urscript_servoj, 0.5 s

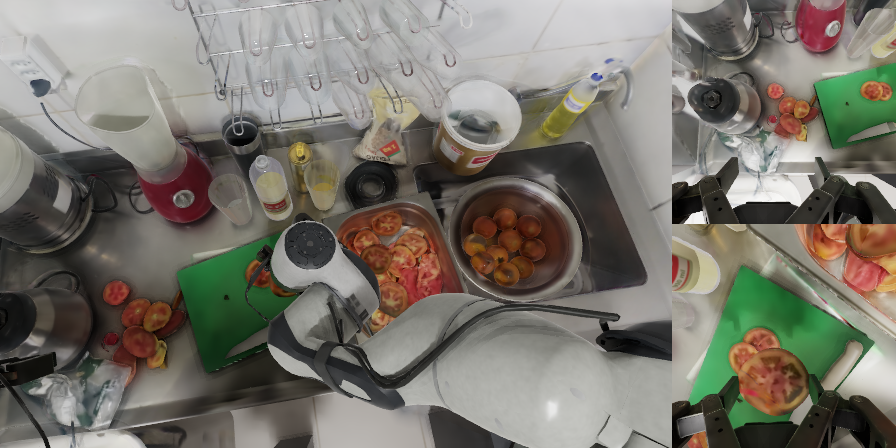R joints 56 24 -8 -119 15 155 82, 434 174 340, 11 19 -98, -71 -68 -21, 78. L joints 28 -39 14 -151 0 124 40, 313 552 567, 26 -1 -97, 0 -100 1, 88. Camera 222 97 1207, 35 -5 -94, -16 -99 0
servoj([0.9776, 0.4194, -0.1410, -2.0845, 0.2555, 2.7055, 1.4362]) # right
rq_move(27) # right
servoj([0.4822, -0.6876, 0.2493, -2.6377, -0.0015, 2.1574, 0.6909]) # left
rq_move(0) # left

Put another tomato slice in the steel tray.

servoj([0.9630, 0.0526, -0.2651, -2.4227, 0.0740, 2.5493, 1.4370]) # right
rq_move(29) # right
rq_move(1) # left
